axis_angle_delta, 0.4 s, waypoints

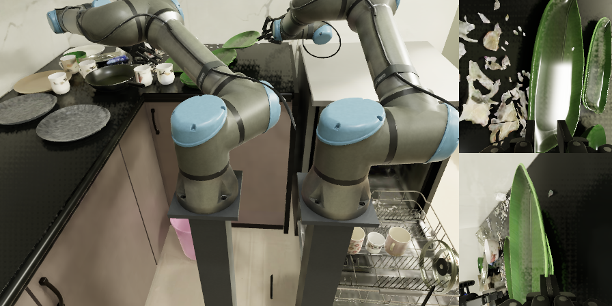R 881 49 938, 22 83 -50, -14 -48 -86, 2. L 755 489 893, 22 -74 -64, 12 -63 77, 24. Camera -561 9 1393, 79 11 -60, 11 -99 -5

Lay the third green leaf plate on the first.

right position: -3.9 7.2 0.5; rotation: -0.42 0.05 0.90 3.7; gripper: 0.0
left position: 0.0 0.0 0.0; rotation: -0.32 0.64 -0.70 0.1
